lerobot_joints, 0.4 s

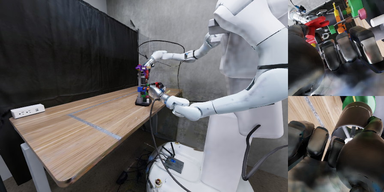R joints -6 -52 -51 -95 -24 20 45, 591 -111 190, -3 4 -100, -82 -57 1, 81, tips -34 -117 246, -33 -217 245, -5 -143 145, 21 -137 143, 37 -147 131. L joints 95 7 3 -102 -7 -38 -18, 351 81 186, 26 -93 26, 95 19 -26, 12, tips -39 156 227, -40 181 227, -20 155 132, 0 156 130, 15 166 116. Camera 20 779 294, 52 -82 -26, -84 -54 0
{"right_j1.pos": -5.7, "right_j2.pos": -52.5, "right_j3.pos": -50.6, "right_j4.pos": -94.6, "right_j5.pos": -23.9, "right_j6.pos": 20.4, "right_j7.pos": 45.3, "right_grip.pos": 85, "right_thumb_x.pos": -33.7, "right_thumb_y.pos": -116.9, "right_thumb_z.pos": 246.3, "right_index_x.pos": -33.5, "right_index_y.pos": -216.6, "right_index_z.pos": 245.5, "right_middle_x.pos": -5.1, "right_middle_y.pos": -142.6, "right_middle_z.pos": 144.7, "right_ring_x.pos": 20.6, "right_ring_y.pos": -137.5, "right_ring_z.pos": 143.3, "right_little_x.pos": 36.7, "right_little_y.pos": -147.4, "right_little_z.pos": 131.1, "left_j1.pos": 94.8, "left_j2.pos": 6.8, "left_j3.pos": 2.5, "left_j4.pos": -102.1, "left_j5.pos": -6.6, "left_j6.pos": -38.1, "left_j7.pos": -17.8, "left_grip.pos": 13, "left_thumb_x.pos": -39.1, "left_thumb_y.pos": 155.8, "left_thumb_z.pos": 226.7, "left_index_x.pos": -40.4, "left_index_y.pos": 180.7, "left_index_z.pos": 226.6, "left_middle_x.pos": -19.8, "left_middle_y.pos": 154.7, "left_middle_z.pos": 132.4, "left_ring_x.pos": 0.2, "left_ring_y.pos": 155.8, "left_ring_z.pos": 130.3, "left_little_x.pos": 14.7, "left_little_y.pos": 165.9, "left_little_z.pos": 115.8}

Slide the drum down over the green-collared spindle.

{"right_j1.pos": -5.7, "right_j2.pos": -52.2, "right_j3.pos": -51.0, "right_j4.pos": -94.1, "right_j5.pos": -24.2, "right_j6.pos": 20.6, "right_j7.pos": 45.2, "right_grip.pos": 40, "right_thumb_x.pos": -33.7, "right_thumb_y.pos": -116.8, "right_thumb_z.pos": 246.3, "right_index_x.pos": -33.3, "right_index_y.pos": -216.4, "right_index_z.pos": 245.6, "right_middle_x.pos": -5.0, "right_middle_y.pos": -142.4, "right_middle_z.pos": 144.9, "right_ring_x.pos": 20.5, "right_ring_y.pos": -137.6, "right_ring_z.pos": 143.2, "right_little_x.pos": 36.6, "right_little_y.pos": -147.5, "right_little_z.pos": 131.0, "left_j1.pos": 94.8, "left_j2.pos": 6.8, "left_j3.pos": 2.5, "left_j4.pos": -102.1, "left_j5.pos": -6.6, "left_j6.pos": -38.1, "left_j7.pos": -17.8, "left_grip.pos": 0, "left_thumb_x.pos": -39.2, "left_thumb_y.pos": 155.5, "left_thumb_z.pos": 226.8, "left_index_x.pos": -40.3, "left_index_y.pos": 180.5, "left_index_z.pos": 226.5, "left_middle_x.pos": -19.8, "left_middle_y.pos": 154.7, "left_middle_z.pos": 132.4, "left_ring_x.pos": 0.2, "left_ring_y.pos": 155.7, "left_ring_z.pos": 130.3, "left_little_x.pos": 14.7, "left_little_y.pos": 165.9, "left_little_z.pos": 115.8}
